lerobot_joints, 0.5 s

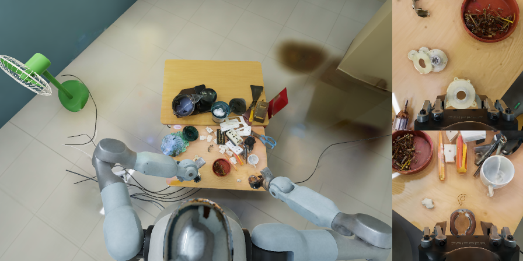R joints -35 10 -45 112 66 -29 11, 295 -315 33, 26 17 -95, 55 -84 0, 62. L joints -13 -63 89 -105 -112 35 -46, 309 23 26, 9 -11 -99, -77 -63 0, 51. Camera 76 6 1354, 36 2 -93, 4 -100 0
{"right_j1.pos": -34.6, "right_j2.pos": 10.3, "right_j3.pos": -44.9, "right_j4.pos": 112.3, "right_j5.pos": 66.3, "right_j6.pos": -29.4, "right_j7.pos": 10.9, "right_grip.pos": 59, "left_j1.pos": -12.6, "left_j2.pos": -63.2, "left_j3.pos": 88.7, "left_j4.pos": -105.1, "left_j5.pos": -111.7, "left_j6.pos": 35.4, "left_j7.pos": -46.0, "left_grip.pos": 49}

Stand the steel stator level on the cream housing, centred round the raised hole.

{"right_j1.pos": -34.8, "right_j2.pos": 11.3, "right_j3.pos": -45.0, "right_j4.pos": 111.6, "right_j5.pos": 66.5, "right_j6.pos": -29.5, "right_j7.pos": 11.7, "right_grip.pos": 34, "left_j1.pos": -16.1, "left_j2.pos": -65.7, "left_j3.pos": 93.9, "left_j4.pos": -104.5, "left_j5.pos": -113.5, "left_j6.pos": 31.3, "left_j7.pos": -43.7, "left_grip.pos": 39}
